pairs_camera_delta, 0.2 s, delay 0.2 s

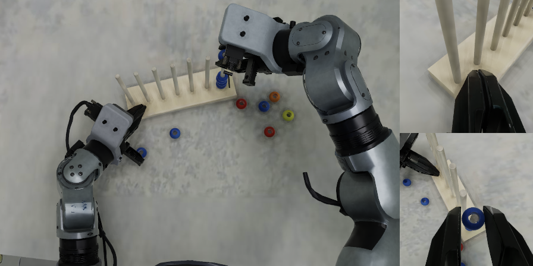R 35 -111 689, -69 -4 73, 25 -95 18, 18. L -103 -39 837, 53 -64 56, 80 59 -8, 0. Camera 844, 0 -17 -99

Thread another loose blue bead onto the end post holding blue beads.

R: position x=+0 y=+0 z=+0 rotation rx=+0.0 ry=+0.0 rz=+0.1 grip=+14 | L: position x=-1 y=+5 z=+8 rotation rx=-2.0 ry=-0.2 rz=-0.1
